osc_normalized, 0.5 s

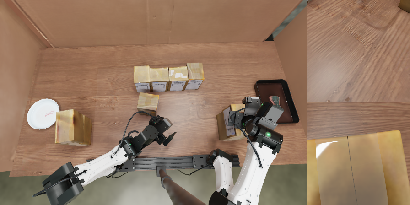R 196 -358 206, 48 -25 -84, -17 -97 20, 93. L 174 -24 123, 46 -73 -51, -81 -58 11, 93. Camera 34 43 908, 32 0 -95, -3 -100 -1

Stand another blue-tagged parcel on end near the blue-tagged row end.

[0.049, 0.014, -0.056, 0.121, -0.012, 0.092, -1.00, 0.000, 0.000, 0.000, 0.000, 0.000, 0.000, -0.99]
